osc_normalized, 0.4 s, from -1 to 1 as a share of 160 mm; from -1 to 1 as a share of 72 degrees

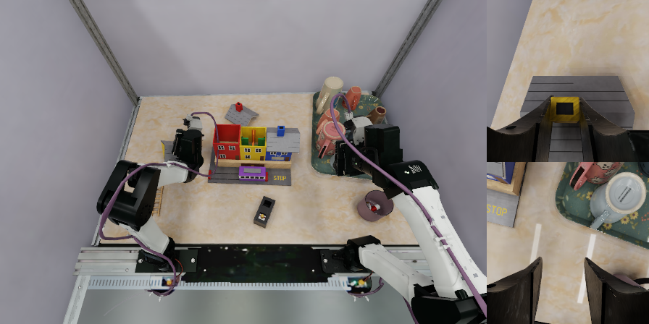R 256 -259 211, 69 13 -71, 18 -98 0, 43. L 423 306 91, 82 47 -32, 26 -81 -52, 24. Camera -110 21 863, 50 3 -87, 0 -100 -3

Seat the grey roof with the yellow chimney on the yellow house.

[0.000, 0.000, 0.000, 0.000, 0.000, 0.000, 0.06, 0.108, -0.063, 0.481, -0.115, -0.112, -0.046, 1.00]
